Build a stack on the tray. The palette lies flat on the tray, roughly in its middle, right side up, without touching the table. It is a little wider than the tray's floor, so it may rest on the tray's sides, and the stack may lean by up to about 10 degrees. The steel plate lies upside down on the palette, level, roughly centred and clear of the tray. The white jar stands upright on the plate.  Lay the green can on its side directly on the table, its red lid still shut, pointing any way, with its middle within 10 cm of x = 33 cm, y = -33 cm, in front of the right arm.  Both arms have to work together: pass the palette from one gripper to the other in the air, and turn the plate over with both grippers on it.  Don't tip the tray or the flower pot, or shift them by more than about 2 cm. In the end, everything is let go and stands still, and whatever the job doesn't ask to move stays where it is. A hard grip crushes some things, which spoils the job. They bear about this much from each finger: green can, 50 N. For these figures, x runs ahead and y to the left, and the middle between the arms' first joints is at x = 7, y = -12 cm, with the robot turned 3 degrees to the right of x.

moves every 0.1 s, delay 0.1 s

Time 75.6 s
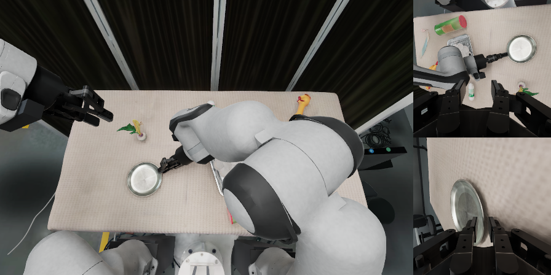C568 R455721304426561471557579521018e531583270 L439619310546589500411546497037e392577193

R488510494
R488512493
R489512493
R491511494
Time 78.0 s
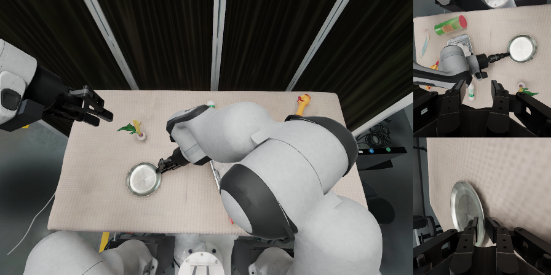C568 R453722304426561472557579521011e530583270 L439619310546589500411546497037e392577193

R501503500500499500493
R501504499500499499495
R501503499499499499495
R502490499499499500495
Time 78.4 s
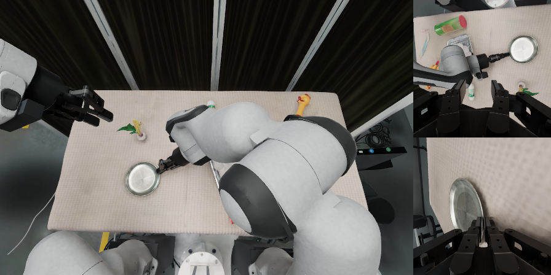C568 R453722304426561471557579522005e530583270 L439619310546589500411546497037e392577193

R502477499
R502461499498499502495
R502447498497499504495
R504440495496499506495
R509440492495498506495
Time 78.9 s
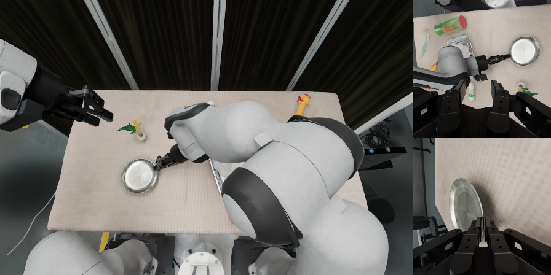C568 R450715306424559472555581522005e531581268 L439619310546589500411546497037e392577193

R513450490495498505495
R514460488495498504495
R514474487495498502495
R513483486496498500495
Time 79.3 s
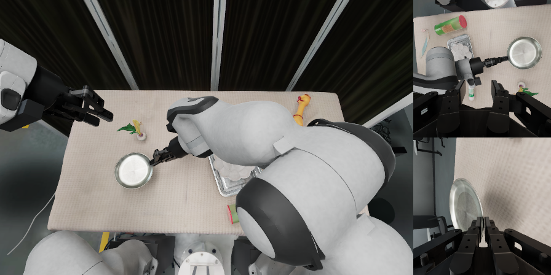C568 R450703307421554472550584520005e535576263 L439619310546589500411546497037e392577193

R512489487496497499495
R511490488496497499495
R510490489496497500495
R510490489497498500495
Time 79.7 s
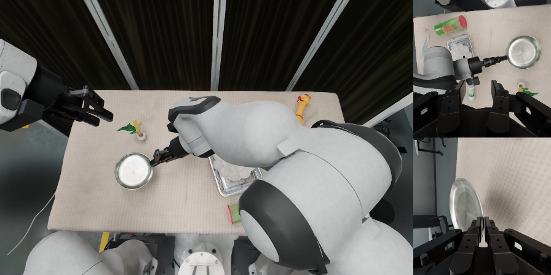C568 R451702306421553471550585520005e536574262 L439619310546589500411546497037e392577193

R509491492
R507492494
R504495496
R501498498
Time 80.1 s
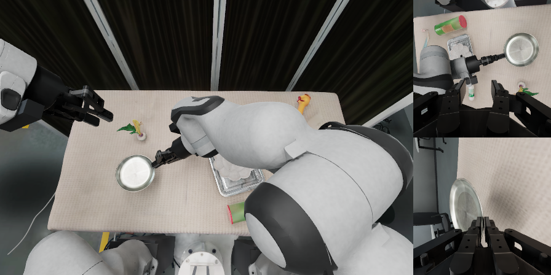C568 R453700304421553469549585519005e537573261 L439619310546589500411546497037e392577193

hold
R498502500
R498502501
R499502502
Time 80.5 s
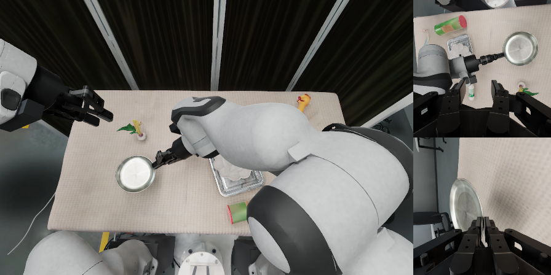C568 R453699303421553469549585519005e538572260 L439619310546589500411546497037e391577193

R499502502
R499502502
R499502502
R499502502
R499502502
R518487504500502501495 L508499500500499497500
R538472506500503501495 L516499500500499493500
R557457506500505502495 L524498500501499489500
R569445504500506503495 L531499500501499486500
